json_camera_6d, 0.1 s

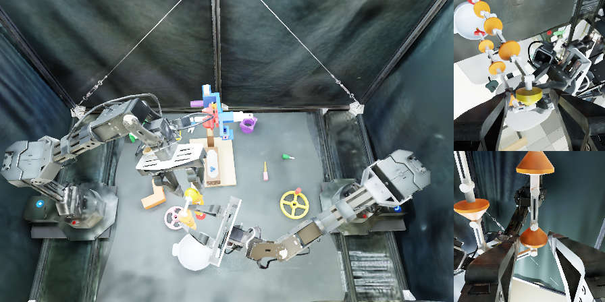R -91 149 649, -94 -31 13, -33 86 -39, 31. L -81 91 642, 39 70 60, 90 -17 -39, 44. Camera 1043, 2 -43 -90
{"right": {"position": [-0.091, 0.149, 0.649], "rotation": [-0.008, 0.409, 0.912, -0.334, 0.859, -0.388], "gripper": 0.031}, "left": {"position": [-0.081, 0.091, 0.642], "rotation": [0.172, -0.694, 0.699, 0.905, -0.170, -0.391], "gripper": 0.044}}

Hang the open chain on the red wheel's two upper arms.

{"right": {"position": [-0.091, 0.149, 0.649], "rotation": [-0.007, 0.410, 0.912, -0.334, 0.859, -0.388], "gripper": 0.020}, "left": {"position": [-0.080, 0.094, 0.644], "rotation": [0.175, -0.691, 0.701, 0.907, -0.164, -0.388], "gripper": 0.045}}
